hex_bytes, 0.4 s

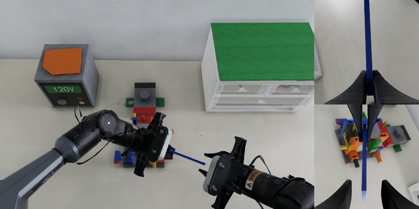R 124 607 187, -53 68 51, 36 -36 86, 33. L 33 646 237, 70 71 0, -35 35 -87, 6. Camera 865, 0 86 51, 100 0 0

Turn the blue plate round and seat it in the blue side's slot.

80A8018A57BE80B811ADC800800800800800800FFF
